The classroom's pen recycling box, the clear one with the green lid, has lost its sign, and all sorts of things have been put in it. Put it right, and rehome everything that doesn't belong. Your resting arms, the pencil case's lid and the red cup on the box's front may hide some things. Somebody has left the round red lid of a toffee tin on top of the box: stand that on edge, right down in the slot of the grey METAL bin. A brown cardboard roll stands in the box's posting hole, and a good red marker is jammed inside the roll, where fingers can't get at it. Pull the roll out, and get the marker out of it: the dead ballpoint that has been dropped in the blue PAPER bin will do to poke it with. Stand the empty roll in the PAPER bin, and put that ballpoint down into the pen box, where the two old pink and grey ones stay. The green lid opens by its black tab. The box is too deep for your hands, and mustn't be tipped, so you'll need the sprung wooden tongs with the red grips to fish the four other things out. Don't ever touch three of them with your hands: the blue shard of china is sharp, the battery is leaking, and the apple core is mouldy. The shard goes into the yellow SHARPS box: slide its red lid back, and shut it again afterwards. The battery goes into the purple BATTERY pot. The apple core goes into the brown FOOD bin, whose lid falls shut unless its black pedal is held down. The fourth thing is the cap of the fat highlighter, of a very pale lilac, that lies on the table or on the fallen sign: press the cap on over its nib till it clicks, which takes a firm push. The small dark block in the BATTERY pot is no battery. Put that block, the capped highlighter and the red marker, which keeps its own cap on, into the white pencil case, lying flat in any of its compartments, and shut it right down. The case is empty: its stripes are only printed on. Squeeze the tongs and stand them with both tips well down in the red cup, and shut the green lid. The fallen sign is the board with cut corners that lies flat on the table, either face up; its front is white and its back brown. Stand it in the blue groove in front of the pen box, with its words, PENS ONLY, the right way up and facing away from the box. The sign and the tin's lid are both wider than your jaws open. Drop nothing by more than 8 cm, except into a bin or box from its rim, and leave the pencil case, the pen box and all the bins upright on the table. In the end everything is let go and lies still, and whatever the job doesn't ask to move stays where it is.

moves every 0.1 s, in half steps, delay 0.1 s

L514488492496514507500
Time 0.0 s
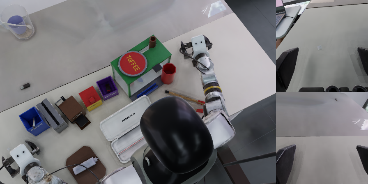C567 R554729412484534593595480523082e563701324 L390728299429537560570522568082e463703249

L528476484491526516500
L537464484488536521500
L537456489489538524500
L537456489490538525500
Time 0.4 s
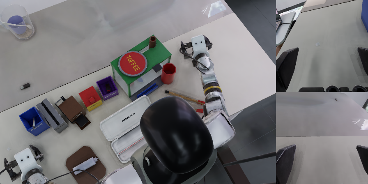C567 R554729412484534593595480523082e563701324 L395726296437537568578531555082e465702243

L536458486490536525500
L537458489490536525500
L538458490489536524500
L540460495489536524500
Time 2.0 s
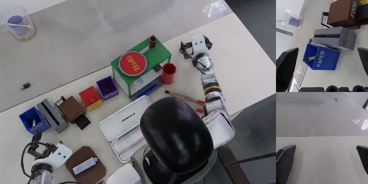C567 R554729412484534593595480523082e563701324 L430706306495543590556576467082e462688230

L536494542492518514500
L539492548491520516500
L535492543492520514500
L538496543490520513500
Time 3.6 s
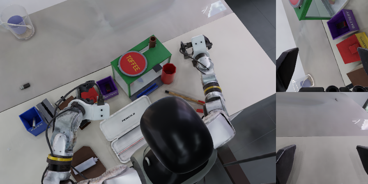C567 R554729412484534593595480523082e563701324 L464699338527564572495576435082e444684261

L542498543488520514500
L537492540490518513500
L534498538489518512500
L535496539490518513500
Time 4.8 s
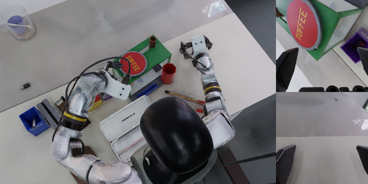C567 R554729412484534593595480523082e563701324 L481699352534578552461562432082e449679288

L511484518501506503500
L512484519501506503500
L511486518
L506486513
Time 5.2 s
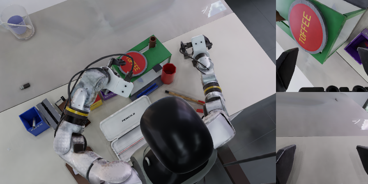C567 R554729412484534593595480523082e563701324 L483699354534580550457560433082e450677291

L501486510e500482507
L501484510e499482506
L502486508
L502486508
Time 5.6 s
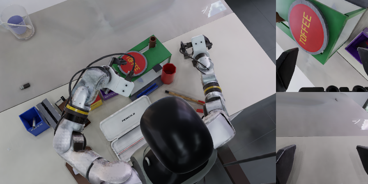C567 R554729412484534593595480523082e563701324 L483699354533580550456560433082e450676292

L502484508
L500486507
L501490505
L501494503
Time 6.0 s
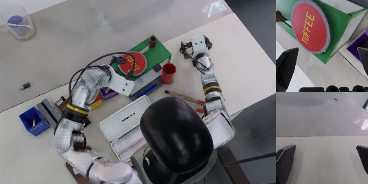C567 R554729412484534593595480523082e563701324 L484698355534580550457561433082e450676292

L501496503
hold
hold
hold
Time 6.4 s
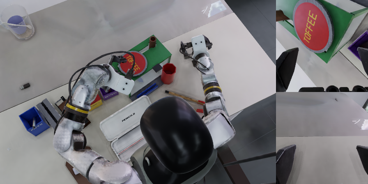C567 R554729412484534593595480523082e563701324 L484697356534579551457561433082e451675293

hold
L514526508
L527550518
L517548514
L504546509
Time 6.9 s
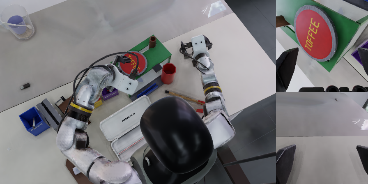C567 R554729412484534593595480523082e563701324 L487701357536578551457562435082e452677294

L503544506
L505546503
L503542502
L498530499
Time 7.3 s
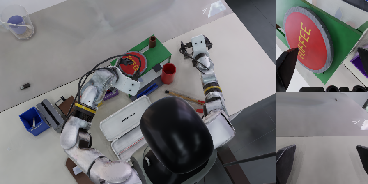C567 R554729412484534593595480523082e563701324 L489707359535578552458562434082e454680294

L498518496
L493514492
L492514491
L475514479
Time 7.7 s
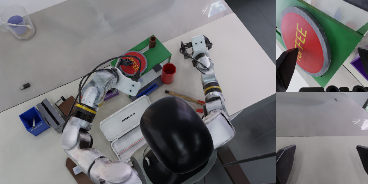C567 R554729412484534593595480524082e563701324 L489708359535578552458563435082e453680293

L462514466
L452512459
L455512458
L467512465
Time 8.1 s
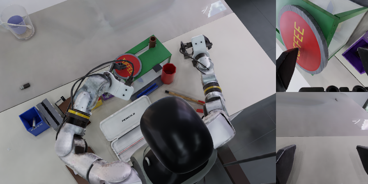C567 R554729412484534593595480524082e563701324 L482708355534577553458563435082e450680289

L478512474
L488498481
L492484486498500499500
L500482493512500491500
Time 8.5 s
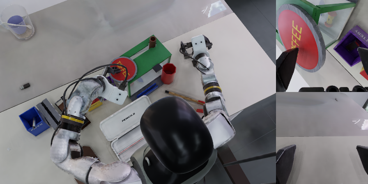C567 R554729412484534593595480524082e563701324 L478708352534578552457562434082e448680285

L506480501527502481500
L509484505534502478500
L509482508536502477500
L509482508538500478500
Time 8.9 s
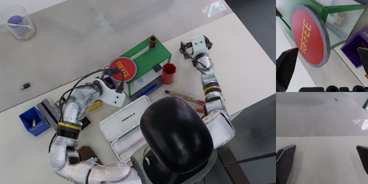C567 R554729412484534593595480524082e563701324 L479705352542566563466576444082e447683281

L509482508538500478500
L508484507537502480500
L508484507538502478500
L508486507536502477500
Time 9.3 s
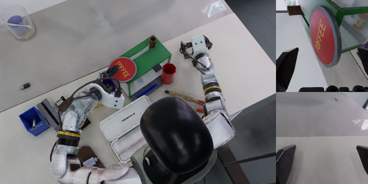C567 R554729412484534593595480524082e563701324 L481701354550542576478591464082e447687276

L508488507536500477500
L505494503523500488500
L503500499509500496500
L502504497
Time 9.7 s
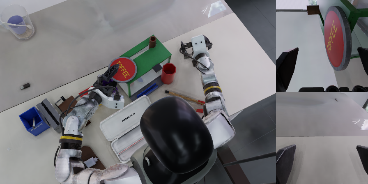C567 R554729412484534593595480524082e563701324 L482699356553522582488598481082e449691274

L503506495
L503506495
L503506495
L502504497
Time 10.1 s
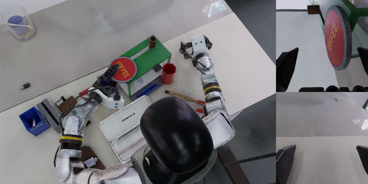C567 R554729412484534593595480524082e563701324 L482699356553522582489598482082e449691274

L502504497
hold
hold
hold
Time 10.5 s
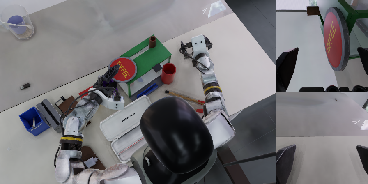C567 R554729412484534593595480524082e563701324 L482699355553522582488598482082e449691274

hold
L500500500500500500460
L500500500500500500460
L500500500500500500460
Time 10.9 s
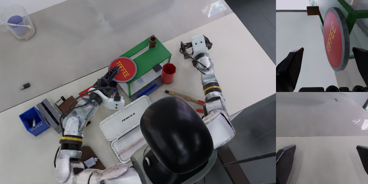C567 R554729412484534593595480524082e563701324 L482699355553522582488598482058e449691274

L500500500500500500460
L500500500500500500465
L500500500500500500482
L498506499497500501495
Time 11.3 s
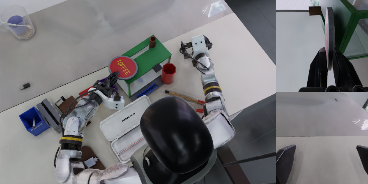C567 R554729412484534593595480524082e563701324 L482699355554520582489598483007e449691274

L498506499497500501495
L498504499497500501495
L498504499
L498504499
L498504499
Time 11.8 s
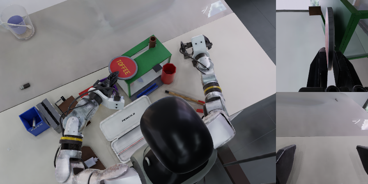C567 R554729412484534593595480524082e563701324 L482699355554520582489598483007e449691274

L500504500
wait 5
R491476483498492503462 L488490493499498497495
R480452467498484508462 L475476488499496495495
R472434456497480512476 L468464484500494493495
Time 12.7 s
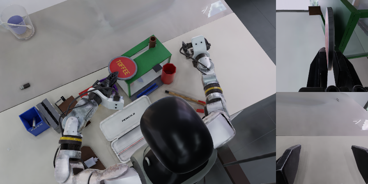C567 R553728410481535592594481527059e564702322 L481698355554522582489598481007e449691273

R478446474498486511494 L478466490502496492495
R481446473498486511500 L484474491505492484495
R483444465496484511500 L484478491505488475495
R482434455495480513500 L479480488505484471495
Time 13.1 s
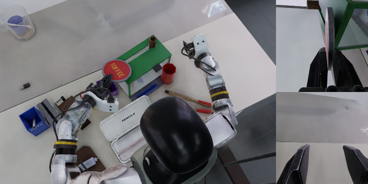C567 R548718404469535589592487537045e570702317 L477698352551524583493597476007e447690270

R486450469497486510500 L482478494507488481495
R489450468497486510500 L481478496507486481495
R492444463496486511500 L478482494506484478495
R489432455496482511500 L474482489505482475495
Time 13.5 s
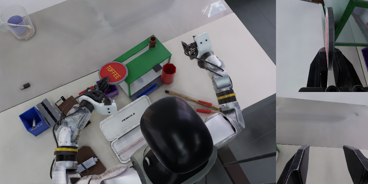C567 R545709398458534584588493547045e574700314 L474698350547519586506597475007e448691265

R493452468497488510500 L480482495506486482495
R491456464496488507500 L478484494504486481495
R486452460496486507500 L476486493504484477495
R481444452496482507500 L472486488503482474495
